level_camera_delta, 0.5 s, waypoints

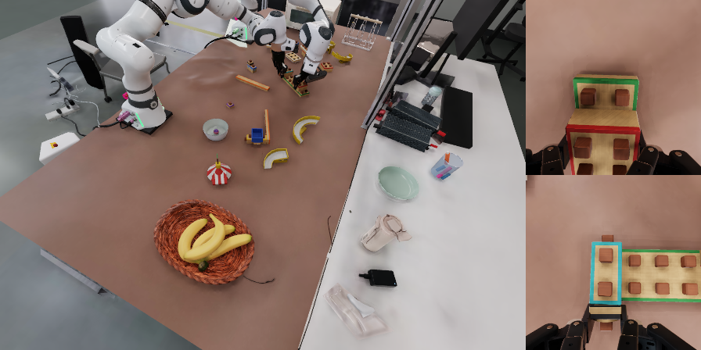R 165 816 1367, 22 97 13, 51 0 -86, 31. L 277 822 1263, -13 97 22, -86 0 -51, 64. Camera 851, 5 81 59, 100 -7 0

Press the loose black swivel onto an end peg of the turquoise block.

R500498498500500500510 L502500502500501500460
